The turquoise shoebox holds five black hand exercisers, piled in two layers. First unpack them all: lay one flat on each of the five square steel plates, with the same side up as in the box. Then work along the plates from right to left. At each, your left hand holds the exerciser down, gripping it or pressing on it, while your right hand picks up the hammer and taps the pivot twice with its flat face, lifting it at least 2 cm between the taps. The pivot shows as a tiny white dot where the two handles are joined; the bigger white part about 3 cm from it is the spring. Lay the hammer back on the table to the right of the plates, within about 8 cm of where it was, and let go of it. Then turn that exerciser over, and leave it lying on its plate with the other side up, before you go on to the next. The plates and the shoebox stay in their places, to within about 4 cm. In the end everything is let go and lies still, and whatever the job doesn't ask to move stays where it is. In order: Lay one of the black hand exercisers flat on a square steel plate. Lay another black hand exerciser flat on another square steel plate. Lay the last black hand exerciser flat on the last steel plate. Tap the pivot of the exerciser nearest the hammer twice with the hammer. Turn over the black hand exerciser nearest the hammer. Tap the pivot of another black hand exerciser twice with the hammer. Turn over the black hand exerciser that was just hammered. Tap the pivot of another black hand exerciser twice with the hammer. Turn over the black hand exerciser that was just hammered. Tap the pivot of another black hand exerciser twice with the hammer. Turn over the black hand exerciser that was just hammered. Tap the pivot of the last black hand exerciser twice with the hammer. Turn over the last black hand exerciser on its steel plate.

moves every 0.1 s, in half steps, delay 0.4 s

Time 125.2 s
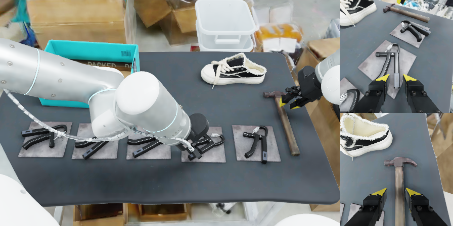C551 R613701426471593524596529501043e641578295 L525702377537590524554500416031e399570345

R502512498 L498510500
R502512498 L500510500
R502512498 L500510500
R502510498 L500508500
R502510498 L500506500
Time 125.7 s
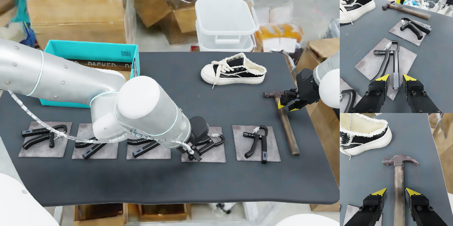C551 R612704425471593524596529501043e641580296 L525705376537590524554500416031e400571347

R502508498 L498506500
R502508498 L500506500
R502508498 L500506500
R502510498 L500506500
R502510498 L500506500
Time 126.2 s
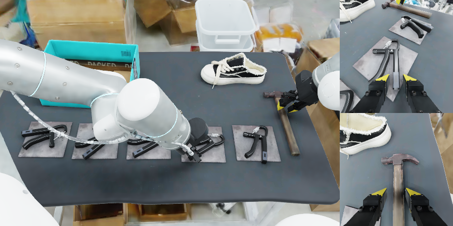C551 R612706425471593524596529501043e641581297 L525707376537590524554500416031e401572347

R502508498 L500506500
R502508498 L500506500
R502508498 L500506500
R502508498 L500508500
R502508498 L500506500
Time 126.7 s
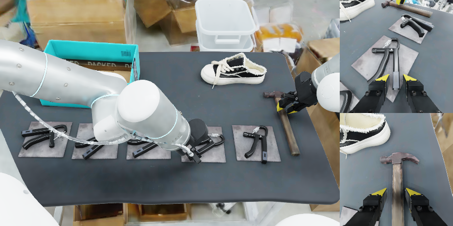C551 R612708425471593523596530501043e641582297 L525708376537590524554500416031e402572348

R502504498500500500460 L500504500500498500469
R502504498500500500460 L500502500500498500469
R502502498500500500471 L500500500502500500481
R502502498500500500474 L500500500502500500486
R502502498500500500474 L500500500500500500486
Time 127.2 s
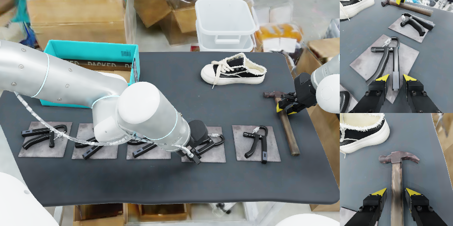C551 R612709425471593523596530501036e641582297 L525710376537590524555500416025e403573349

R502502498500500500474 L500500500500500500486
hold
hold
hold
hold
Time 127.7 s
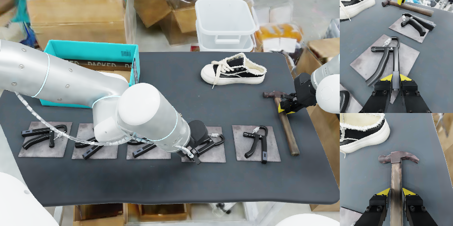C551 R612709425471593524596530501027e641582297 L525710376537590524555500416016e403573349

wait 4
R500478498
R498454498502498500490
R482420500515488497490
R463398502526478496490
R445404491527472498490
R439414488527472498490
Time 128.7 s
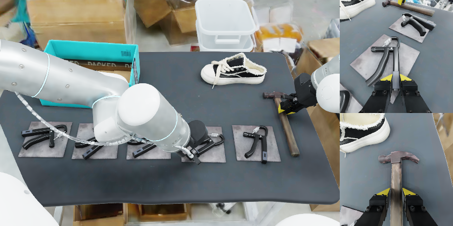C551 R612708424471593523595530501027e642582296 L525710376537590524555500416016e403573349

R443416489527474498490
R442416487527472498490
R463446491519484498490
R484474496508496502490
R497496497
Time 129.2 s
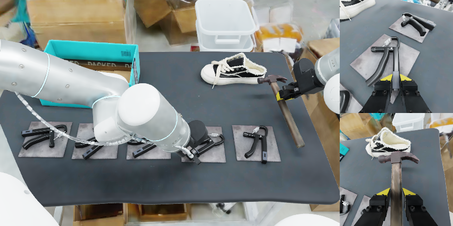C551 R604689424468589534594525524027e643577285 L525710376537590525555500416016e403573349

R502496500
R503492505
R503494503
R502494502
hold
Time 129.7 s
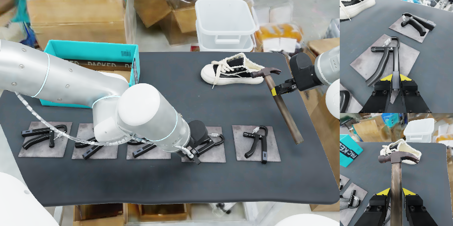C551 R596680422464584540590521538027e644577277 L525710376537590524555500416016e403573349

hold
hold
hold
R503500505503498497490e499498504
R511502517510492492490e501502506
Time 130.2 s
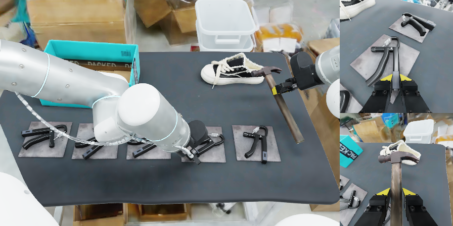C551 R597679423464584540590520538027e644577277 L525710376537590524555500416016e403573349

R520510527518484486490e501510513
R526518539525478481490e504518517
R525520545532470477490e503524521
R519522543538464470490e504528526
R504524538541456466490e504532528
R484530525543448463490e503536530
R462530512545444463490e503538531
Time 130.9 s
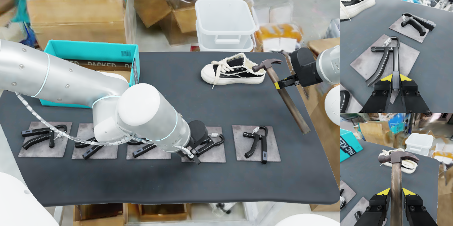C551 R601677431468580551585501553027e644579279 L525710376537590524555500416016e403573349

R441534490545440463490e501538531
R421540469545438465490e501540531
R405542447544436467490e499540531
R404548427542436471490e500534529
R395538410537440480490e497524532
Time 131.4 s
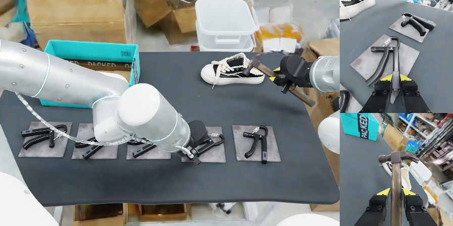C551 R596676439464564568545448573027e645587285 L525710376537590524555500416016e403573349

R392538397530442484490e495526532
R408538399527448490490e496530526
R440534414522460493490e497526520
R456530430515472495490e497518512
R469518456509482498490e498510508
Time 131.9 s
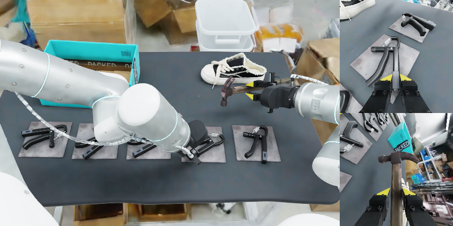C551 R569680424439547564488415552027e645595291 L525710376537590524555500416016e403573349

R484512480500494500490e499506506
R495506495
R498504498
R498502498
R498504498
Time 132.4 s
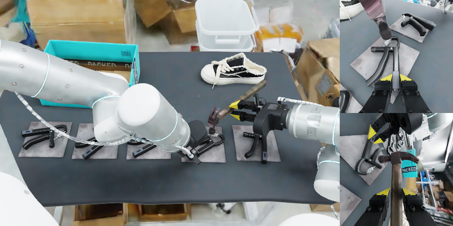C551 R556684407425541552471409531027e645599294 L525710376537590524555500416016e403573349

R498504498
hold
hold
hold
R500512498497500505490
R501524496494500509490
